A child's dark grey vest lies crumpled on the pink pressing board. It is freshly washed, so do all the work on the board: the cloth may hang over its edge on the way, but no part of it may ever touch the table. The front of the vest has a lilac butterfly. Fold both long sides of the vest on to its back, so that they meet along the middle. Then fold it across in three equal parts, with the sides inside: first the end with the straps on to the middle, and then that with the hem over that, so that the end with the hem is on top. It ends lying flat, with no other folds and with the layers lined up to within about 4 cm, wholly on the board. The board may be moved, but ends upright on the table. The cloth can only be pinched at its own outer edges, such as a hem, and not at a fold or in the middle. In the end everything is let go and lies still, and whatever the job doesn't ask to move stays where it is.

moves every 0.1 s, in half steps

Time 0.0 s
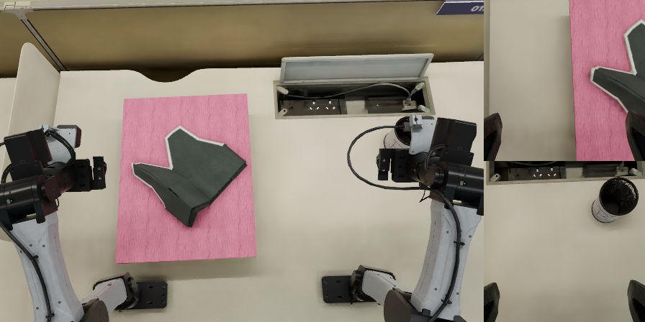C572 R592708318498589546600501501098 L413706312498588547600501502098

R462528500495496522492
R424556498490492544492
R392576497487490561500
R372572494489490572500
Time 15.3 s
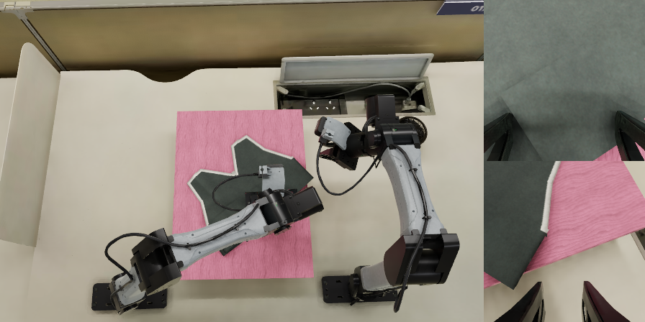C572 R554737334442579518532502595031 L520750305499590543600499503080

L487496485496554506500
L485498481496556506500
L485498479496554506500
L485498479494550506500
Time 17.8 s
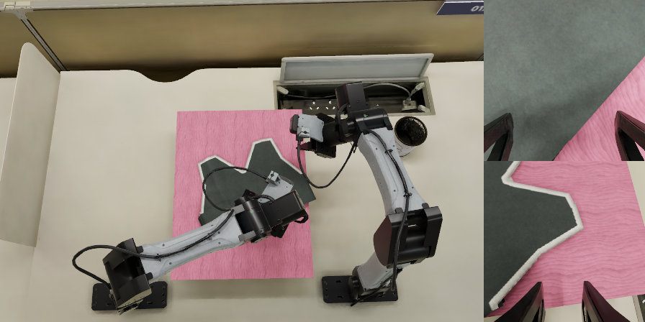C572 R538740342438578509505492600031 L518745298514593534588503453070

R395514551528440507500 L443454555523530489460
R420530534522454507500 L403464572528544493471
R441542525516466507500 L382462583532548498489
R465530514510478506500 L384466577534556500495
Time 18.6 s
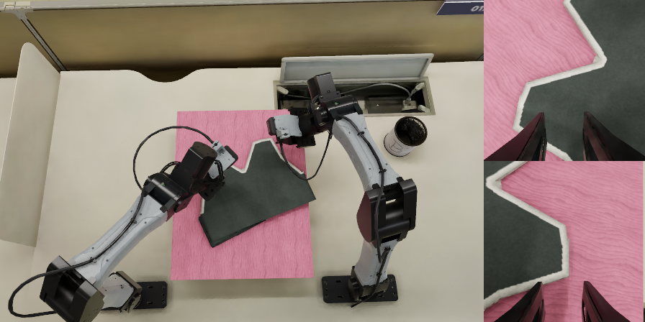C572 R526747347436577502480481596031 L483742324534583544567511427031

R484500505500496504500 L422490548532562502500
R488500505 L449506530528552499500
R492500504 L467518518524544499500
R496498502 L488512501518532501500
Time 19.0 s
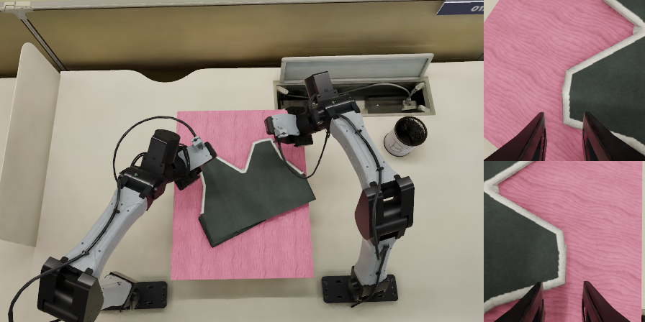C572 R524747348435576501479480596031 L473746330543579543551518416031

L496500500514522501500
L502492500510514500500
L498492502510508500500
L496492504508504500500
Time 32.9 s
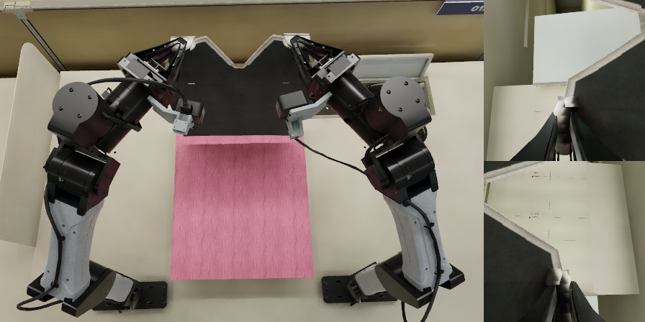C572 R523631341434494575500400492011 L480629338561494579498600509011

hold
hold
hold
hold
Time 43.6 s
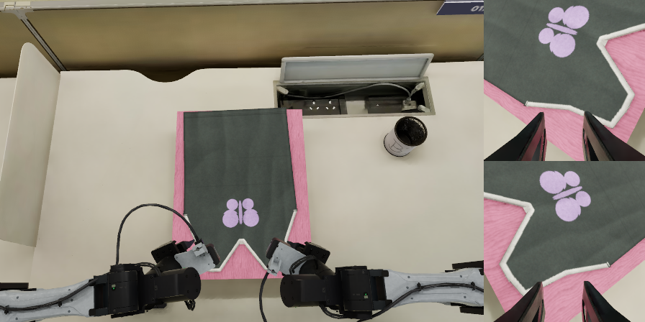C572 R530730274461577550545469584031 L474728275535578551547532418031

R525544609493452484500 L473546601491548516500
R519546603491444486500 L484546593487554511500
R507544596488440491500 L492542590486558505500
R498542594486438497500 L502538590484556499500
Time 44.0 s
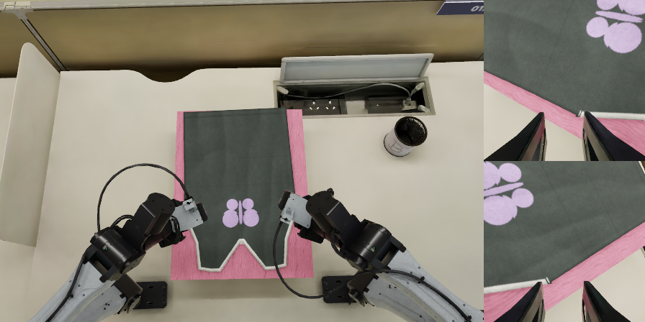C572 R537733299460579546538468587031 L467733297535582546538532413031

R490538594484440503500 L507524596488554489500
R485520601487444511500 L511504607493548482500
R473498607495450516500 L513490611499542482500
R465494608499456512500 L515490613499536488500
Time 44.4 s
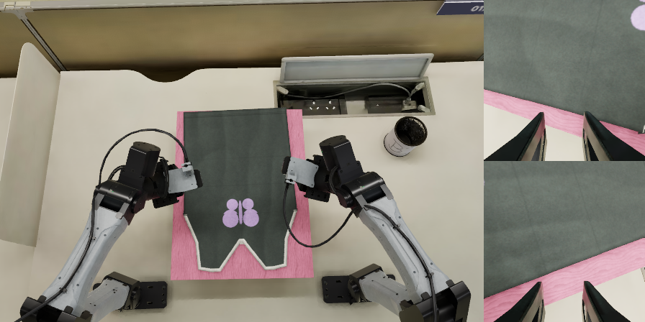C572 R538738320455583532522475594031 L465737318542584534525525407031

R461496608502462508500 L515492615498530490500
R467500613500468506500 L508494619498526494500
R473504615500472504500 L503500616496522496500
R477508615498476502500 L498502618496520496500
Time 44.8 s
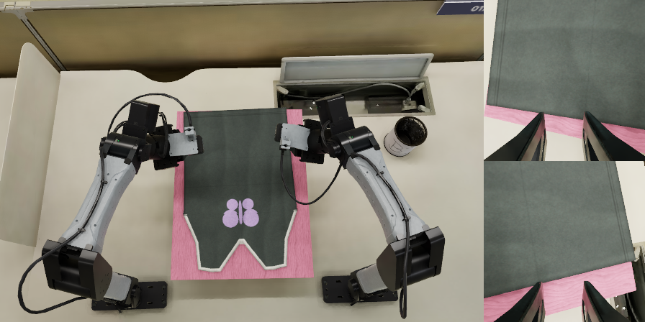C572 R534738342452583528510473596031 L466737339544585529515524404031

R479510613496476502500 L498502620496518496500
R481510615496478502500 L496504622496516496500
R481518609498480502500 L497512612496514494500
R481526599498482504500 L495520602496514494500
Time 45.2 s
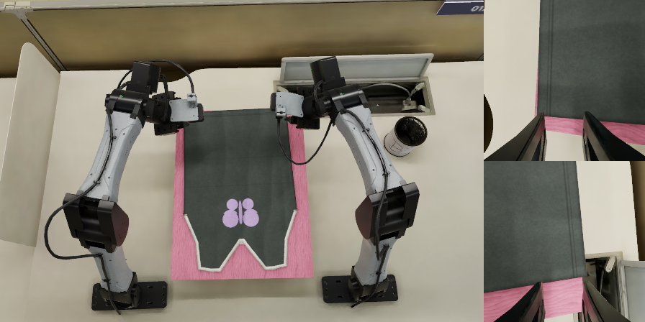C572 R532739363453585524501473596031 L465738360543587524508523403031

R485542569498484504500 L497536574496512494500
R488556545496486506500 L497550554498510492500
R491546518494490506500 L499540522496506492500
R490528506494492508500 L499520512496504490500
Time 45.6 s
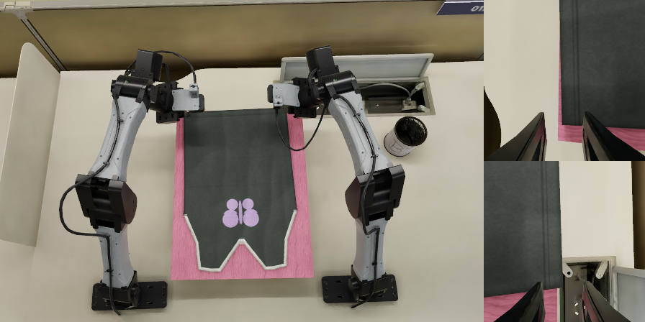C572 R532745371453585522497473596031 L465744368542588522504523403031

R490514502496494508500 L500506504496502490500
R490510500496496508500 L500506504496502490500
R492512498494496508500 L500508502494502490500
R492514498494496508500 L498508502494500490500
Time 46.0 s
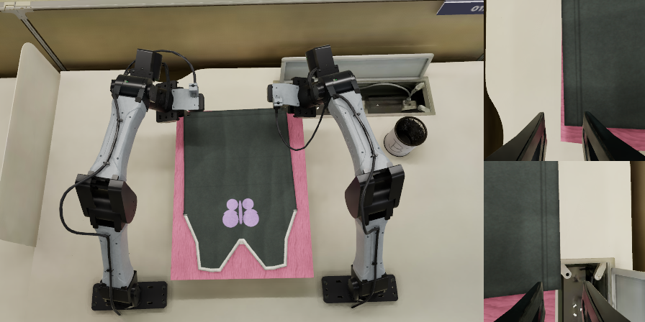C572 R531745371452585522496473596031 L465744368544587523504523403031

R494514498494496508500 L498508500494500492500
R496510498496498506500 L500506498496500494500
R498506498 L502504498
L502502496
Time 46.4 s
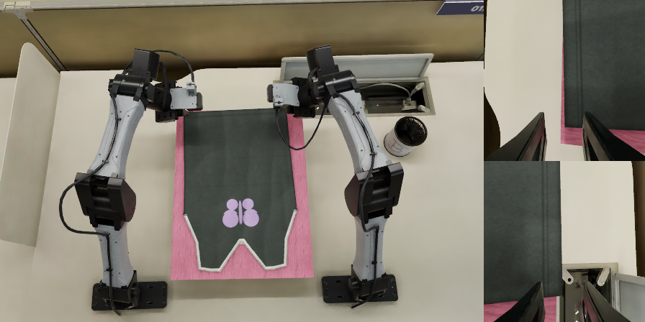C572 R531746371449584520496474596031 L465744368547586521505522403031

L500504498
R502504498 L498504498
R502504498 L498504498
R502504498 L498504498
R502504498 L498504498
R502504498 L498504498
L498504498
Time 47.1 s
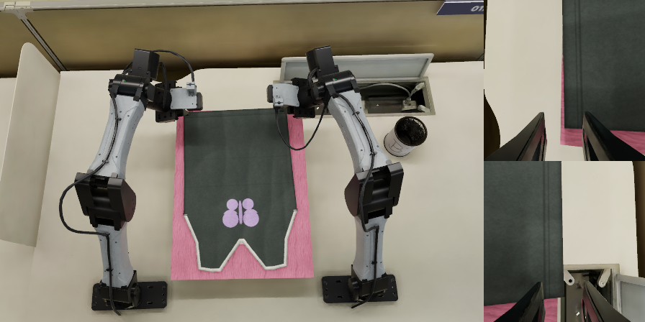C572 R530746371449584520496475597031 L465744368547586521505522403031

L498504498
L498504498
hold
hold
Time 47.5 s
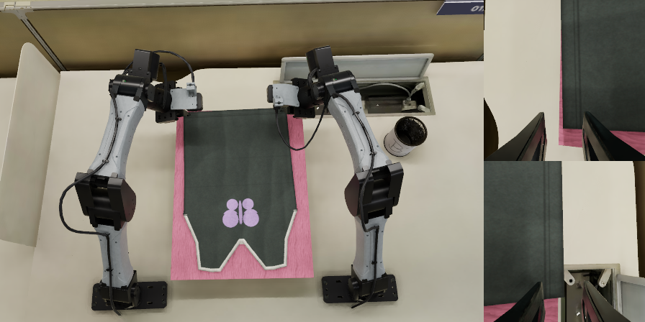C572 R531747371449584520496475597031 L465745368547586521505521402031

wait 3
R492506502 L510508504
R482512503 L518514509
R474520503 L528522509500498502500
R470528503 L534528510
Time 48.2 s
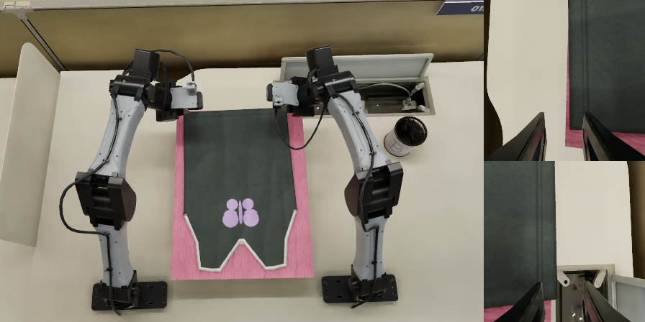C572 R530747373448583522496472596031 L465746370546585523506523403031

R472534501494500498500 L530534505494498502500
R478538499492500496500 L526534501
R488536501494502496500 L518528503
R490528504 L514526503
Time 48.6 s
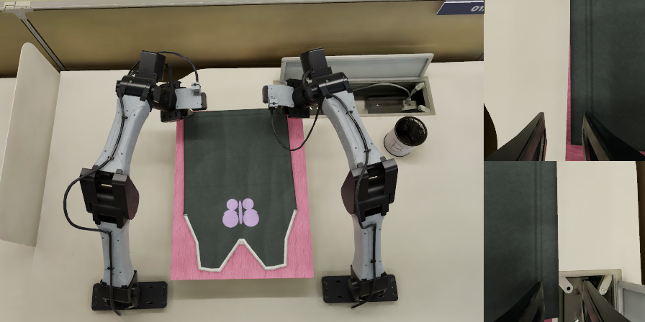C572 R528751373449584521496474596031 L467750371546586523506522403031

R490518502 L514520501
R490518496 L512518499
R490516496 L514514497
R490514496 L512510497
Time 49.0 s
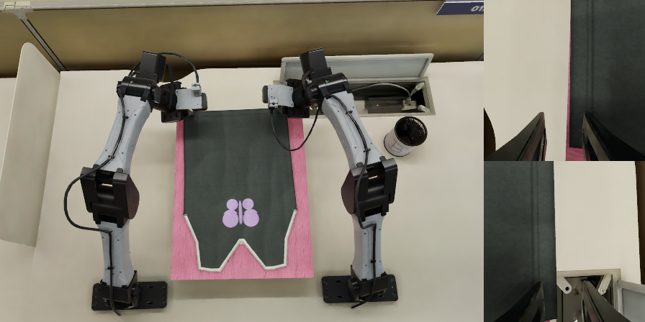C572 R528752373449584521496473596031 L467751371546586522506522403031

R490512496 L514510497
R488512495 L514508499
R490512496 L512508499
R492508498 L510506498
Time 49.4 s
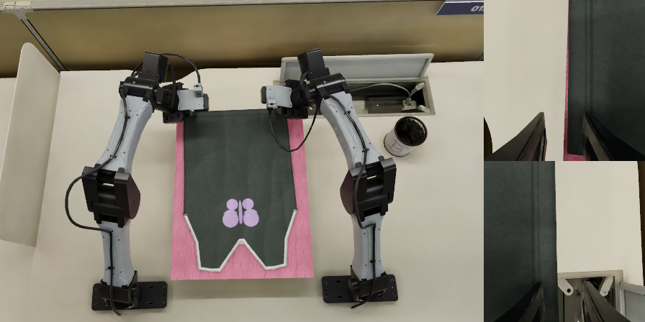C572 R527752373450584521496474596031 L468752371546586521506521402031

R496508498 L506502500
R498506500
R498506500
R498506500
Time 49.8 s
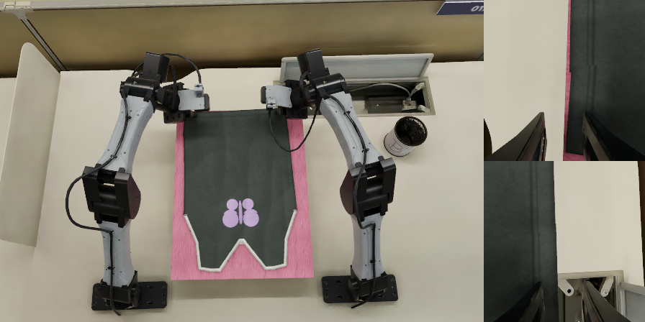C572 R527752373450584521497474597031 L468752371546586521506521402031

R498506500
R498506500
R498506500
R498506500
R498504498
R498504498
R498504498
hold
R498502498500498500470 L500500500500500500470
R500502498500498500470 L500500500500500500470
R500498498500500500490 L500496500502500500489
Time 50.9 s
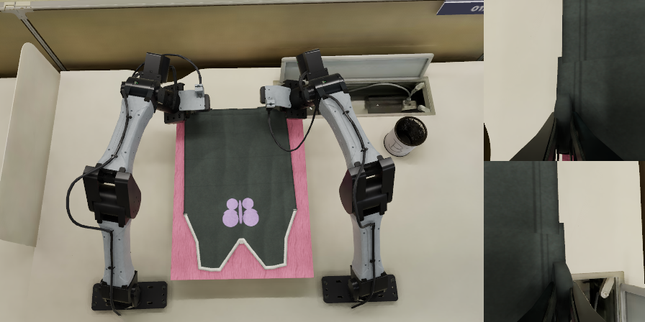C572 R527753373450584521496474597012 L469752371546586521506521402012

R500498498500500500490 L500496500502500500489
R500498498500500500490 L498496500502500500489
L496496500
L494496500
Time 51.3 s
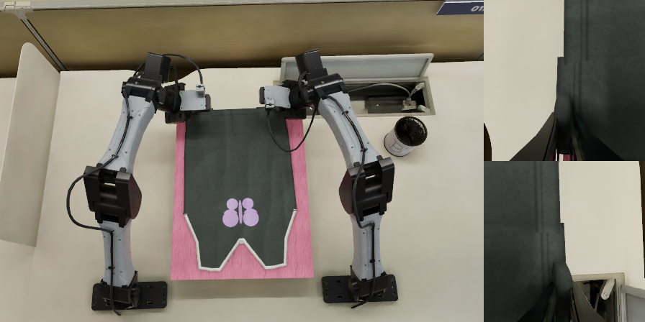C572 R526753373450584520496474597012 L469752371546586521506521402012

R504498500 L494496500
R504498500 L494496500
R504498500 L494496500
R504498500 L494496498
R504498500 L496496498
R504498500 L496496498
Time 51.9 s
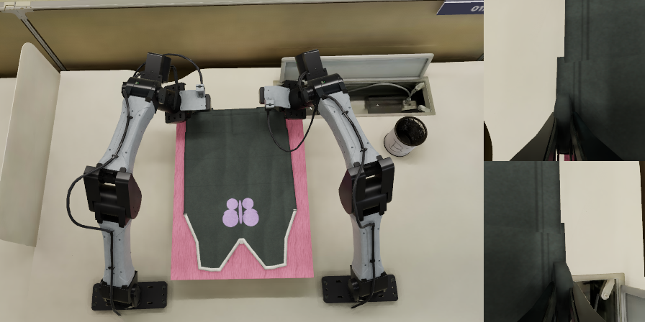C572 R526753373450584520496474597012 L469752371546586522506521402011

R504498500 L498496496
R504498500 L498496496
R504498500 L500498498
L500498500
hold
R502470498504500500490 L500470498504500500490
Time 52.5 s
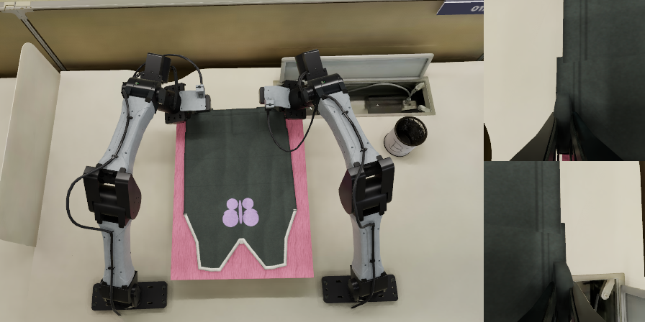C572 R526753373450584520496474597012 L469752371546586521506521402012

R502442496510500500490 L500442496510500500490
R502408492524500503490 L500408494524500501490
R502374494540500504490 L502376494540500500490
R504342490556500505490 L504352490554502499490
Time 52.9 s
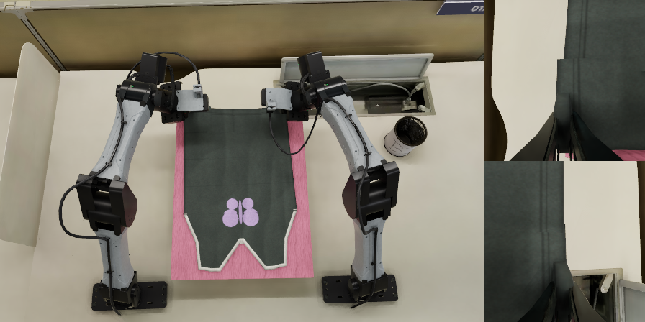C572 R528748371451583525497469595011 L468742370545584531506532405011

R501320486568500505490 L509350482560502501490
R497360486552498504490 L509400484542502502490
R497410488530498501490 L507450488520502503490
R498454498516498501490 L504488500506502502490
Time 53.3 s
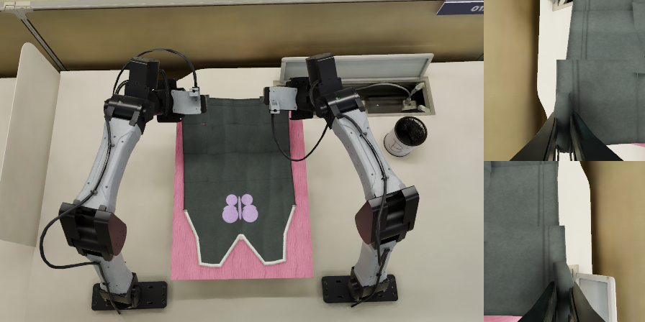C572 R528732369449575542498450586011 L468727367544576548506551414011

R498470502512498499490 L506498504
R496464502512498501490 L508496504
R496460504514498503490 L508494504
R494462504512498503490 L508494504
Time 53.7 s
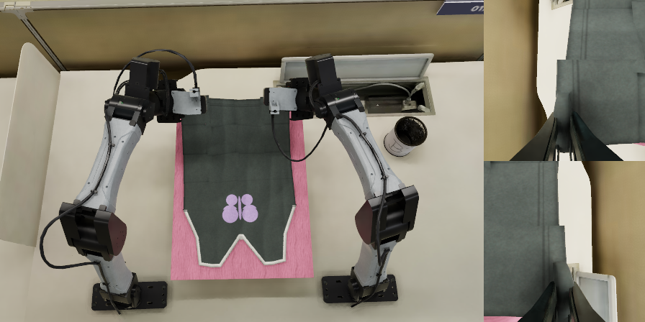C572 R528732370450575543497449586011 L468727367544576548505551414011

R496464500510498502490 L506494504
R498470498508498502490 L504494504
R498476500506500502490 L504494504
R498484502 L504496504
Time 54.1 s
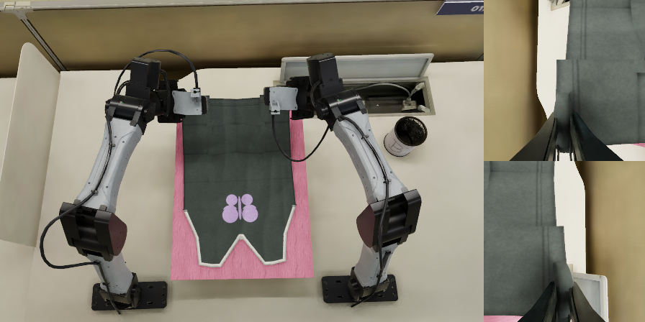C572 R527729369449573545497446584011 L469727367544576548504551414011

R498494502 L504496504
R500496504 L502496504
R500496504 L500496504
R500496504 L500496504
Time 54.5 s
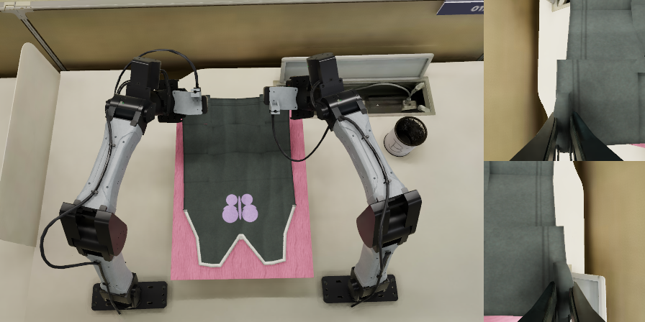C572 R527728369449573546497445584011 L469726367544576548504552415012

hold
hold
R500504500
R500504500
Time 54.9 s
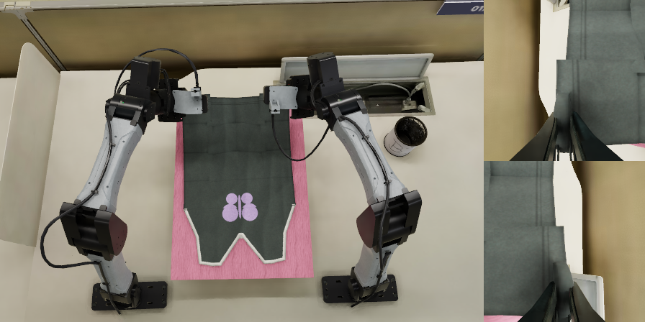C572 R527727370449573546497445583011 L469726367544575548504552415012

R500504500
R500504500
R500504500
R500504500
R500504500
R500504500
R502454492516500501490 L500450492518500501490
R503402484534500502490 L501398484536500502490
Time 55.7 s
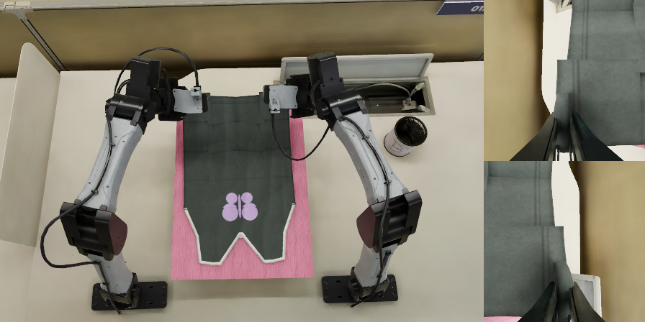C572 R527725370449570549498442581011 L469724369545573551505555417012

R507360470548500500490 L501356470550502502490
R510344458554500501490 L500332452556502505490
R512354455550500498490 L497336444556500505490
R512376457544502494490 L495356444550498506490
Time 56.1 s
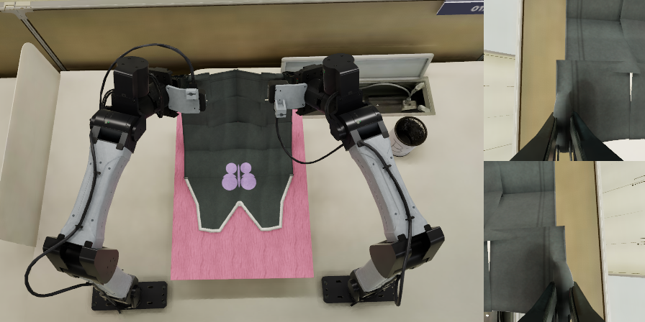C572 R527695365446549568501419559011 L471695364547552572504580440012

R512388459540504492490 L495370446544498508490
R512384461540504494490 L494372448542498508490
R514370459542504494490 L494362450544496506490
R514352457546504496490 L493340446548496504490
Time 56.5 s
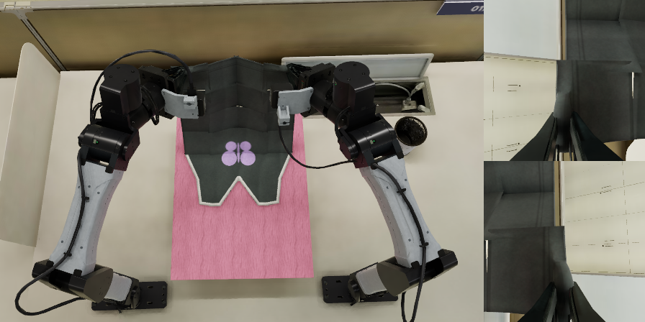C572 R528676358446534577500409541011 L472677357546537581501591458012

R514344451552504496490 L491326438554496505490
R517346447554504499490 L489324433558496503490
R517350447556504497490 L489330431562496505490
R517356447556506497490 L489338429562496505490
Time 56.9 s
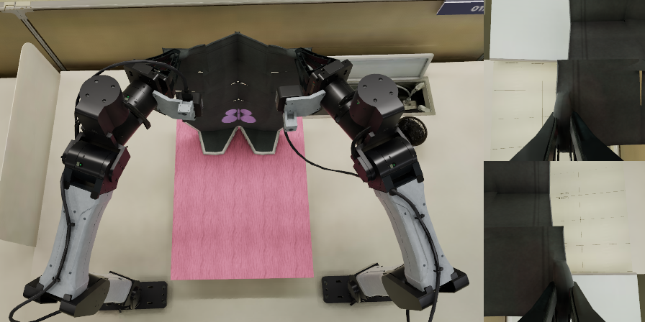C572 R528650349446508584502401511011 L473650349548510587500599488012

R515358445558506497490 L489342429562496505490
R517362443558508497490 L487344427562496505490
R514410461540508494490 L487394443542494504490
R513458481520508493490 L486442461522494503490
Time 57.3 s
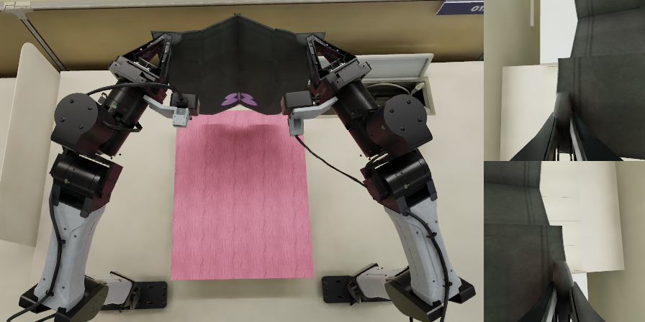C572 R529629341446484583504401484011 L474630341549486586499599516012

R508492498506506492490 L487478477508494502490
R504502506502506494490 L487486483504494500490
R504502506502504496490 L487488485504494498490
R502506508 L489488485504494498490
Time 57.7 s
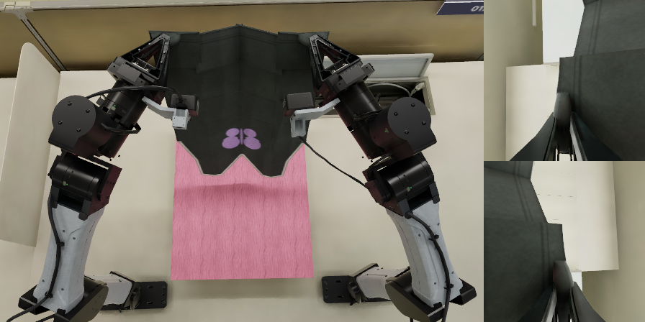C572 R530628340447483583502402481011 L473629340548485587497598518012

R502506506 L489490483
R502506506 L493492488
R500506506 L496502496
R500506506 L502512506
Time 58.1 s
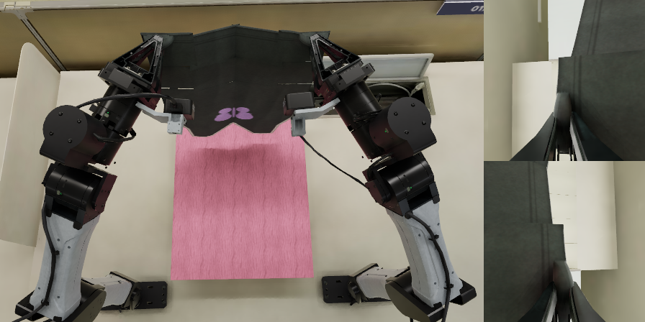C572 R530628341448483584501402481011 L471626337546482587498598521012

R498506504 L506516510
R498506504 L506512508
R498506506 L504506506
R498506504 L504506506
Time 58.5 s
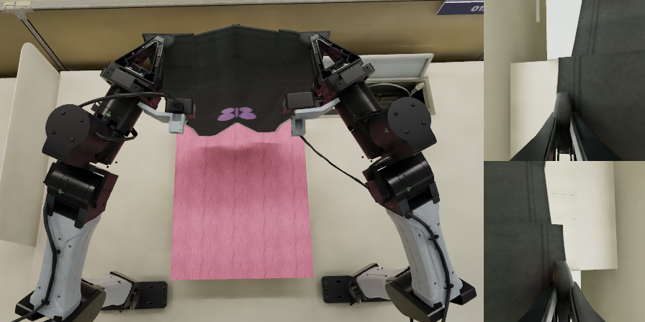C572 R530628341448483584501402481011 L472627338546483587498598520012

R498506504 L502506506
R498506504 L502506506
R498504504 L502506506
L502506506
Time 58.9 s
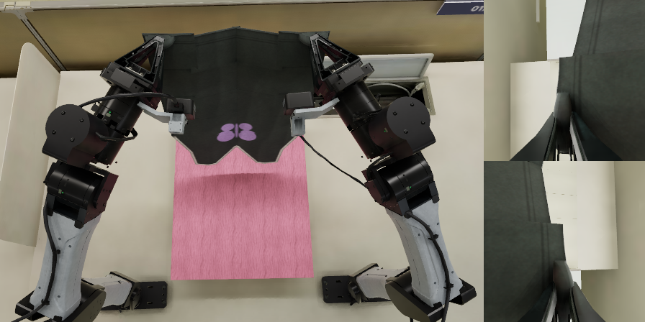C572 R530629341448483584501402481011 L472627338546483587498598520012

L502506506
L502506504
L502504504
hold
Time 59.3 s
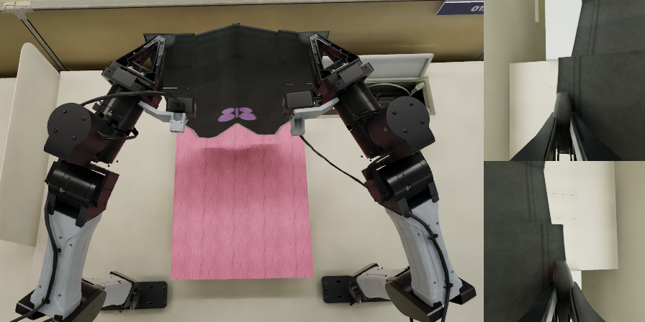C572 R530629341448484584500402481011 L472627338546484587498598520012

hold
hold
hold
hold
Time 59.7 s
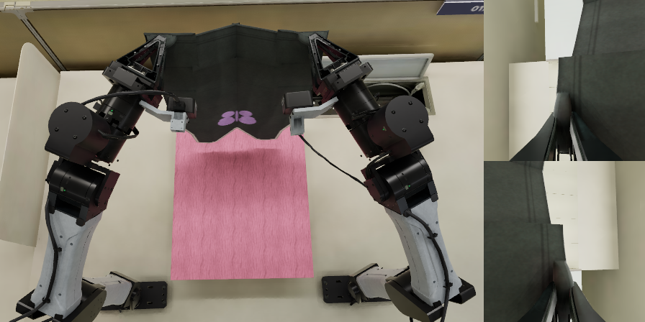C572 R530629341448484584500402481011 L472628339546484587497598520012

hold
hold
hold
hold
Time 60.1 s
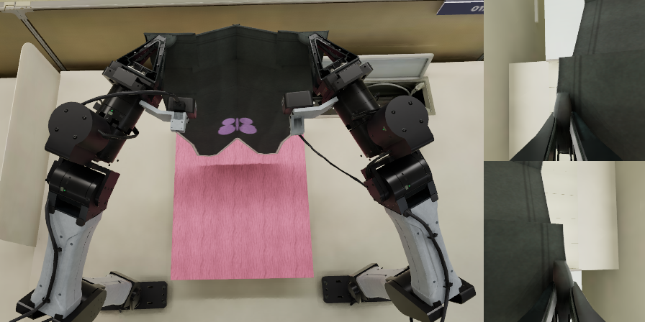C572 R530629341448484584500402481011 L472628339546484587497598520012

hold
hold
hold
hold
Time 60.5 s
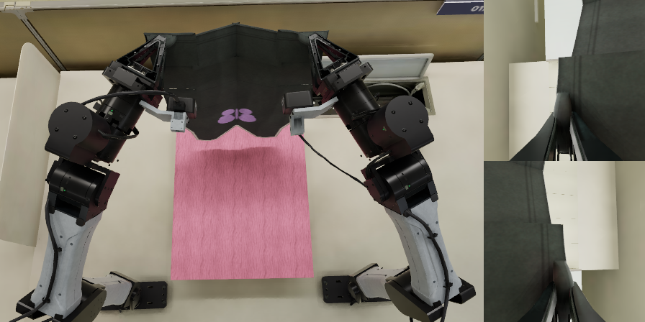C572 R530629341448484584500402481011 L472628339546484587497598520012

hold
hold
hold
hold
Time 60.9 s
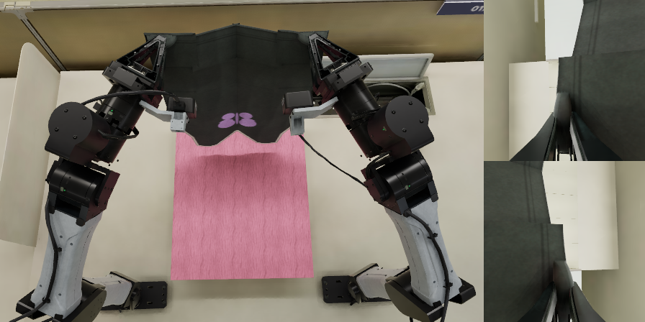C572 R530629341448484584500402481011 L472628339546484587497598520012

hold
hold
hold
hold
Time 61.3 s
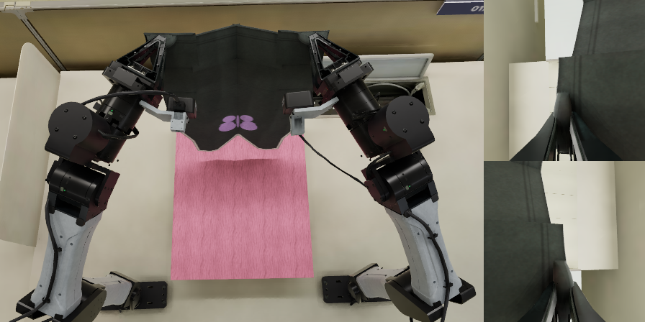C572 R530629341448484584501402481011 L472628339546484587497598520012

hold
hold
hold
hold
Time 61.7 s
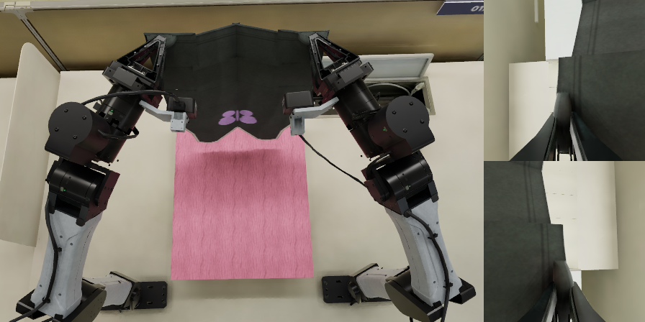C572 R530629341448484584501402481011 L472628339546484587497598520012

hold
hold
hold
hold
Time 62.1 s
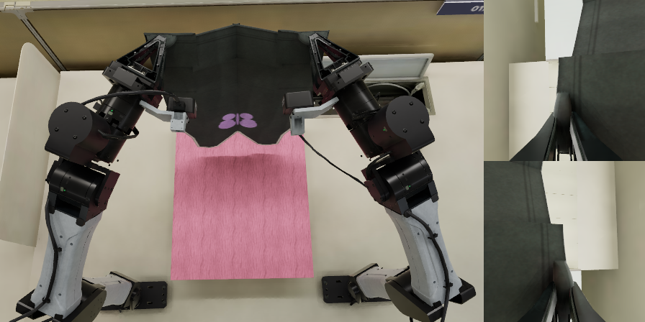C572 R530629341448484584501402481011 L472628339546484587497598520012

hold
hold
hold
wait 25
R500500532504500500490 L498500532506500500490
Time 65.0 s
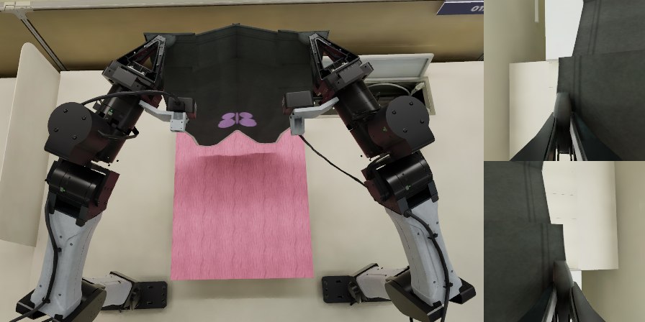C572 R530628341448483584501402481011 L472627339546483587498598520012

R499500564510500500490 L499500564512500501490
R496504592512500501490 L502506592514502501490
R493514600510498496490 L503520608512502505490
R493510598512498497490 L503520608512502505490
